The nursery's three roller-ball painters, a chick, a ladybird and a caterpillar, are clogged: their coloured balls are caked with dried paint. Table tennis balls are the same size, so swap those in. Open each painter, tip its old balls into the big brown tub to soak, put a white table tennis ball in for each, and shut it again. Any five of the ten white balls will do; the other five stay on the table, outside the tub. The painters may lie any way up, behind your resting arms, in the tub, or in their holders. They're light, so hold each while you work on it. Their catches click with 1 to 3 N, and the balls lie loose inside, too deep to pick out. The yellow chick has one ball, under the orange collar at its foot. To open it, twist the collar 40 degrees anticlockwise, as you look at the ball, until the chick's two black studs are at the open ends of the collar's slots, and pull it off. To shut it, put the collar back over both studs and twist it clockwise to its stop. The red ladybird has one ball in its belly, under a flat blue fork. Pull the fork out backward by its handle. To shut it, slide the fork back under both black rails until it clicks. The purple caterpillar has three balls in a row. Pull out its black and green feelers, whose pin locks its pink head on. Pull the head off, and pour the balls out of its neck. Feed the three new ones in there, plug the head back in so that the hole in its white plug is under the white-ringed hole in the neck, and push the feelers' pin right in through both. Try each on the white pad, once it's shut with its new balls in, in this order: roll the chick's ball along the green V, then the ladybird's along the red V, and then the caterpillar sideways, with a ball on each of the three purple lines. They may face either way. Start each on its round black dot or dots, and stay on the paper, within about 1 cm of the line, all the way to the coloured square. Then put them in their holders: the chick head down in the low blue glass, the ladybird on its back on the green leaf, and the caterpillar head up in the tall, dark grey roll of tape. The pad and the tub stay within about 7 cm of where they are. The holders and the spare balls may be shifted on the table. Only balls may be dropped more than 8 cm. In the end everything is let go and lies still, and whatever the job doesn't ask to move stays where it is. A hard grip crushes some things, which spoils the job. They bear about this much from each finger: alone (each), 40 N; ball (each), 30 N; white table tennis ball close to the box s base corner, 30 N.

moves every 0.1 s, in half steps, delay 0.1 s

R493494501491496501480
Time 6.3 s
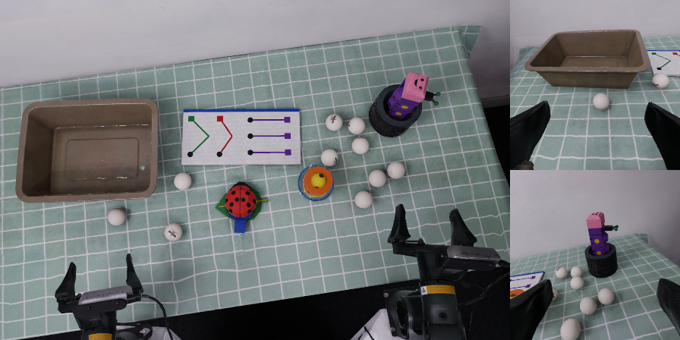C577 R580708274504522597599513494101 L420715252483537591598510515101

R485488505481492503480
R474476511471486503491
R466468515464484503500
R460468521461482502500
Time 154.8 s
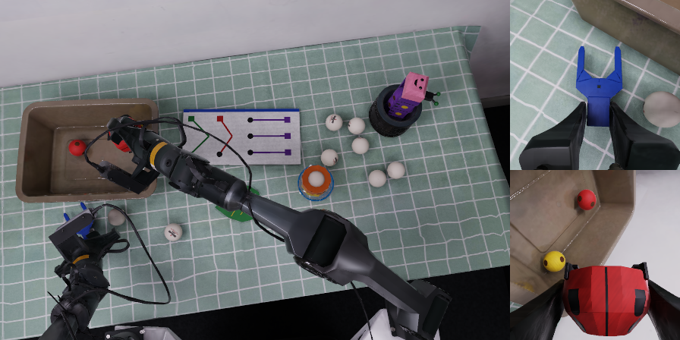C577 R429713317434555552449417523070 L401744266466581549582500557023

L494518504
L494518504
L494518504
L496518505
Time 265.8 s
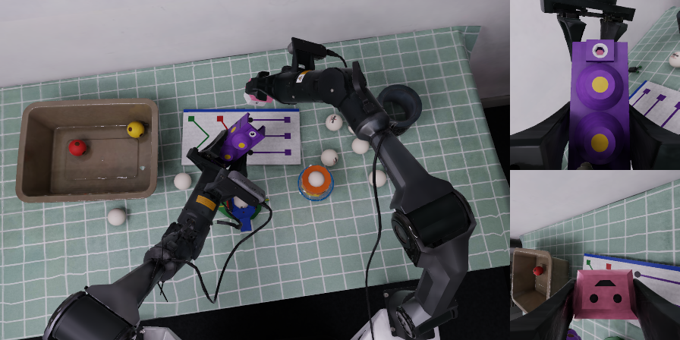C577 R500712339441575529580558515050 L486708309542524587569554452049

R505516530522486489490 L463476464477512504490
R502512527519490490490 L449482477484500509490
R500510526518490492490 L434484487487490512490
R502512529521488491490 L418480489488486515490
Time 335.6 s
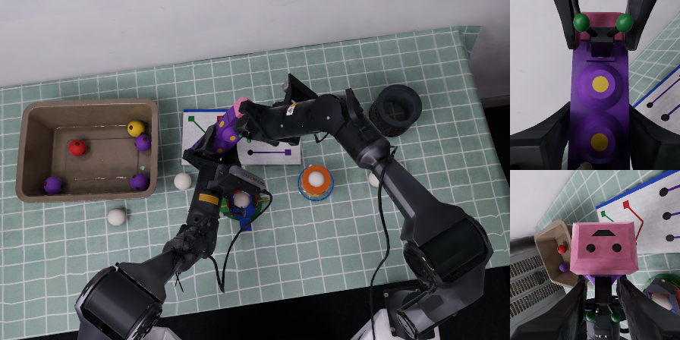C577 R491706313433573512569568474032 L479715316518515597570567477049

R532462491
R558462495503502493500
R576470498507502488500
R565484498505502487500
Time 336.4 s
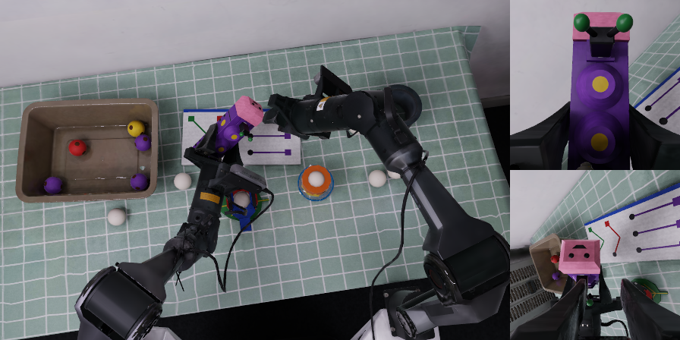C577 R510702316442579520575561475032 L482715317520515597573564475049

R590524501510506474500 L547526512477512482490
R584522499511506477500 L549530513477512482490
R584520488509506478500 L551532512475512481490
R583516475506504479500 L552532510471512480490
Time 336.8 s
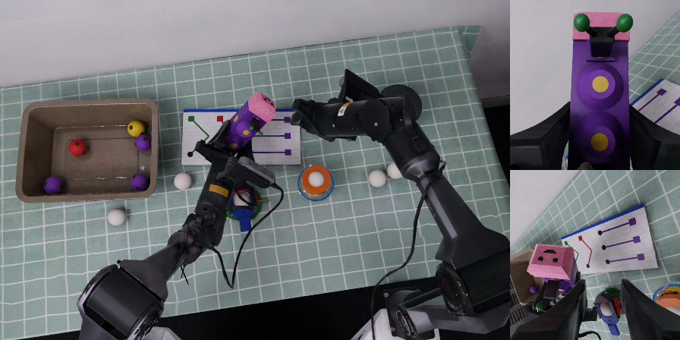C577 R523706316453584526581553474032 L489717320528522593577553464049

R577514468504502480500 L550530509472512483490
R572506455501500486500 L548530508470512484490
R569498446497498490500 L546532508470510484490
R562494441496496494500 L542530508469508486490
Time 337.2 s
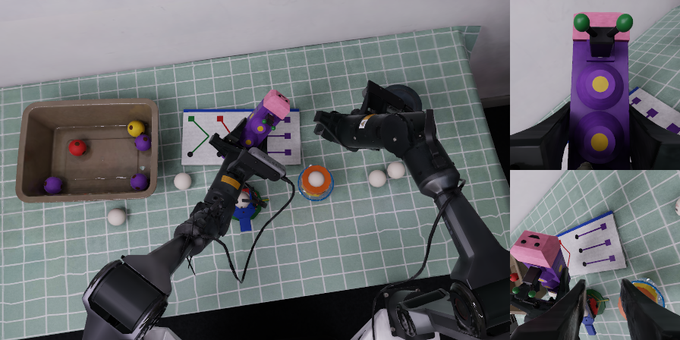C577 R535707310460587528584547474032 L498720321537532587580538453049

R569492450500494489500 L538530507468506487490
R577490464505492487500 L538530507466506489490
R577490475509492484500 L535528505468504489490
R553494480505494487500 L532532506461502489490
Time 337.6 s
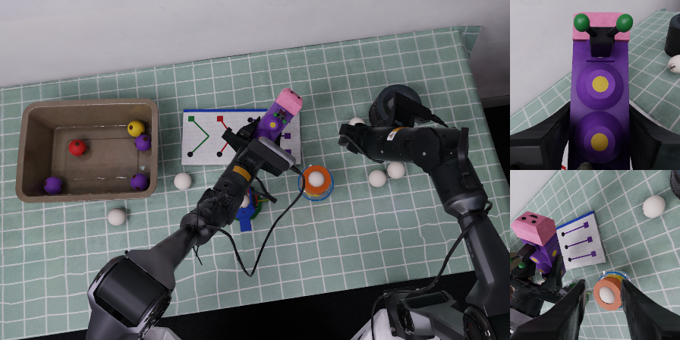C577 R547704306463588530587544477032 L505723322543542580580523445049

R526500482501496492500 L532534506457500489490
R510504485497496497500 L525534508451494493490
R505504487 L517534507449490497490
R505504487 L501532507451484500490
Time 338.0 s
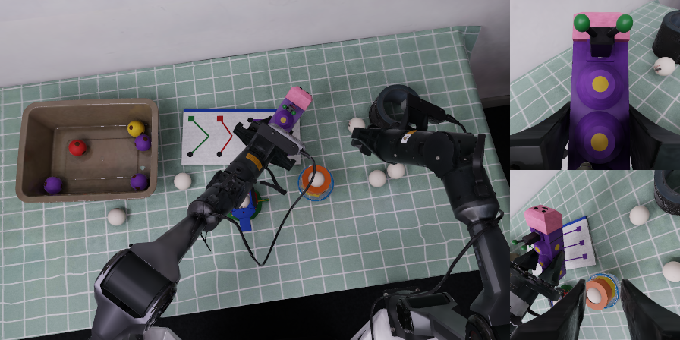C577 R550704305465588531588542479032 L511726324544557569582506443049

R503504488 L490530509452476502490
R502502490 L472524510455470506490
R501502492 L460520514460466510490
R501500496 L449514514465462512490
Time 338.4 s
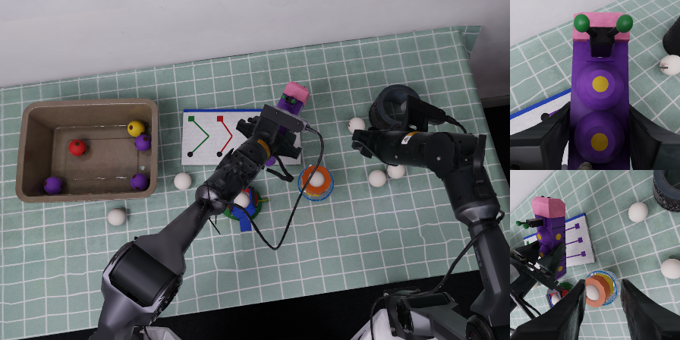C577 R550704304465589530589541479032 L510729326534572560589494456049

L445510515469458513490
L437508512474456516490
L433508512477454515490
L431514511481454514490
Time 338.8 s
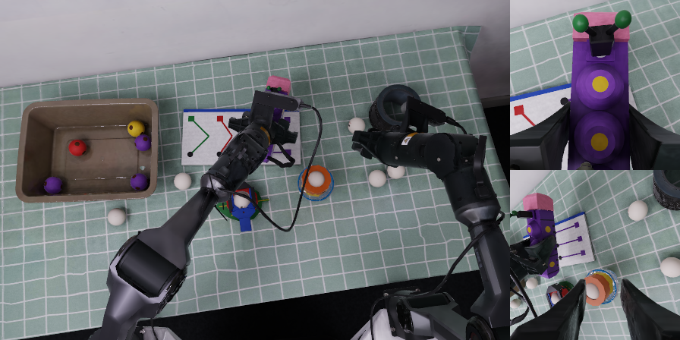C577 R550704304465589529589541479032 L502728329517582555598495479049

L434520510486458514490
L448520505489470511490
L465528501492482510490
L478530500495490507490
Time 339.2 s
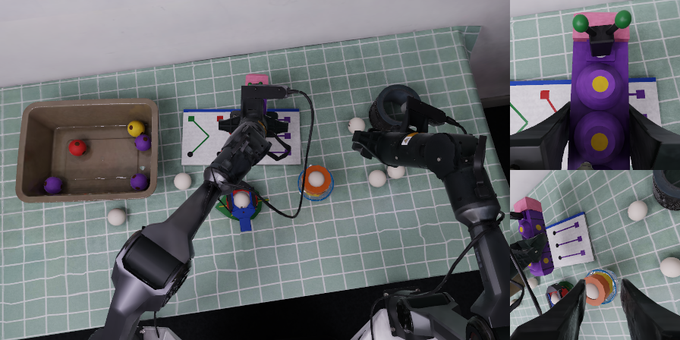C577 R550704304465589529589541479032 L495730331503585553600498496049

L486532499496494505490
L488530497496496505490
L491530496
L491530496
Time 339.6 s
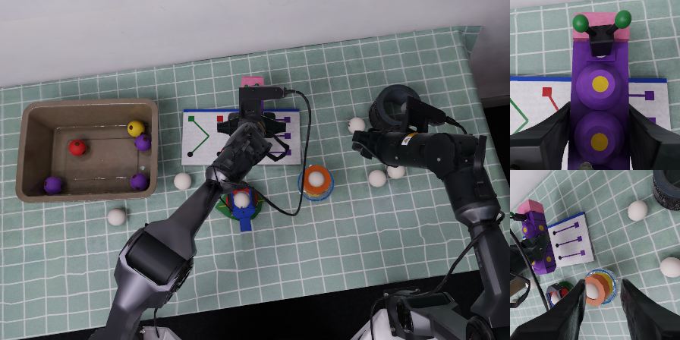C577 R550704304465589529589541479032 L494734331501585552600499499049

L493528497
L492528499
L493522497
L493516497
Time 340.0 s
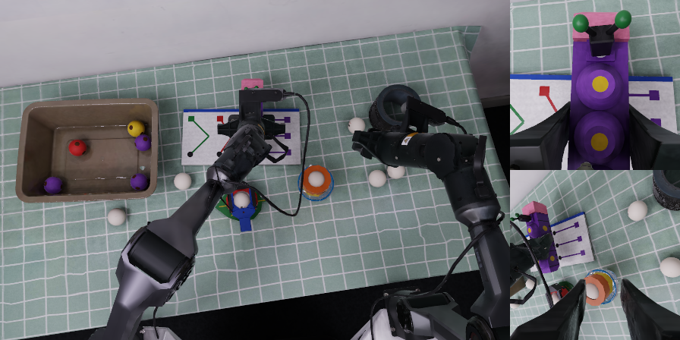C577 R550704304465589529589541479032 L494737331501585552600499499049

L493512497
L493510497
L493510497
L493510497
L493508497
L494506498
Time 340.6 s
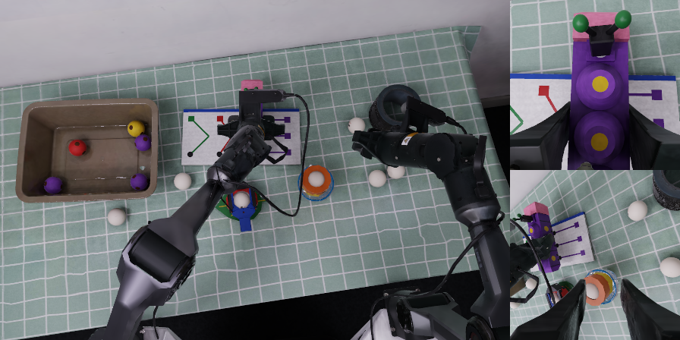C577 R550704304465589529589541479032 L494738331500585552600500499049

L494504498
L496502499
L496502499
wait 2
L496514500
L496526500
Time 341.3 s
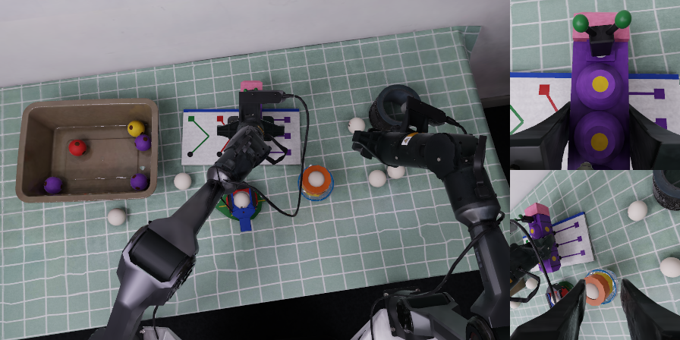C577 R550704304465589529589541479032 L493738331500586552600501499049

L496532500497498501490
L499532502
L503520503
L505510504
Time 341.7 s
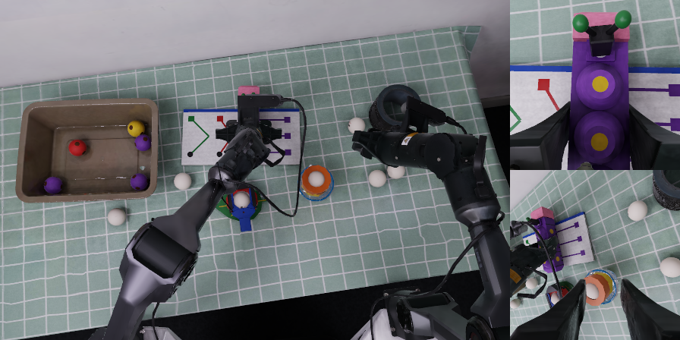C577 R550704304465589529589541479032 L492744330498587550600503500049

L509504504
L512506503
L521504502
L530504501
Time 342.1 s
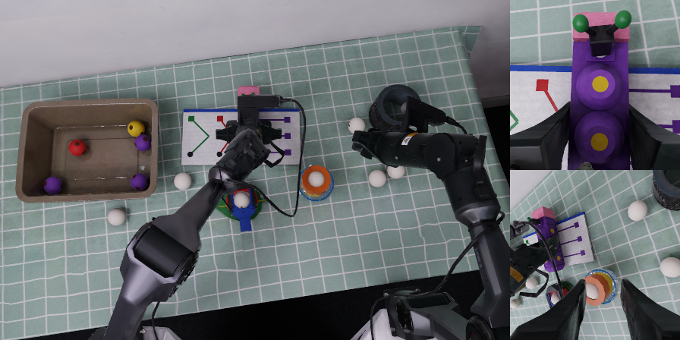C577 R550704304465589529589541479032 L492744331498586551600502500049

L537504500
L541504495
L543504494
L543504494
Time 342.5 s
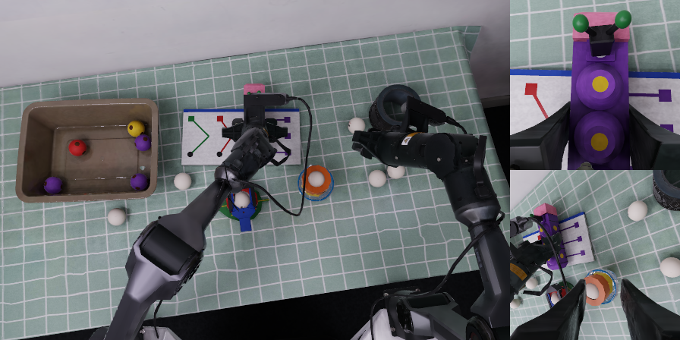C577 R550704304465589529589541479032 L497744332498586551600502500049

L542504493
L542504493
L542504493
L542504493
